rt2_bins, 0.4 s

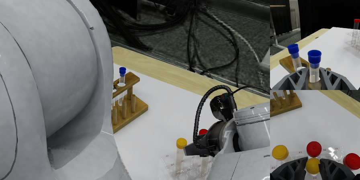R 377 -257 114, 46 45 -77, 71 -71 2, 21. L 439 15 97, 47 -85 -23, -88 -48 -3, 12. Camera -148 -386 752, 63 36 -69, 49 -87 0

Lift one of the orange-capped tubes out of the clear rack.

0 127 128 148 128 127 128 213 126 131 129 128 128 129 168
